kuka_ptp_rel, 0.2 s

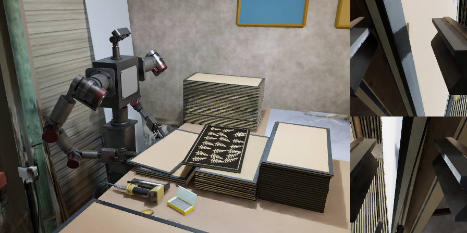R joints 59 -91 -114 -52 7 -61 78, 116 -153 42, 84 51 -16, -14 -8 -99, 38. L joints 136 100 -54 -89 -26 -24 -40, 177 169 48, 76 -53 -37, 30 -21 93, 38. Camera 935 -1678 932, -32 88 -34, 94 34 0

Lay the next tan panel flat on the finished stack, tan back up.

R: PTP_REL {A1 0.00, A2 0.00, A3 0.03, A4 -0.62, A5 0.01, A6 0.65, A7 -0.05}
R: GRIP(38.4)
L: PTP_REL {A1 -0.83, A2 -0.89, A3 1.08, A4 -0.28, A5 -4.34, A6 -0.16, A7 3.39}
